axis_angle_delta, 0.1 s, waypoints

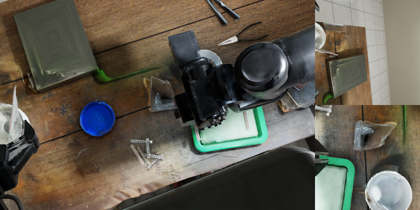R 281 -109 71, 1 1 -100, -8 -100 -1, 5. L 354 237 224, 81 -9 -58, -13 -99 -3, 107. Camera 147 20 853, 23 -9 -97, -35 -94 0

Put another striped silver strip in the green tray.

right position: -0.9 -8.3 -1.0; rotation: -0.08 0.07 -0.99 4.7; gripper: 0.0
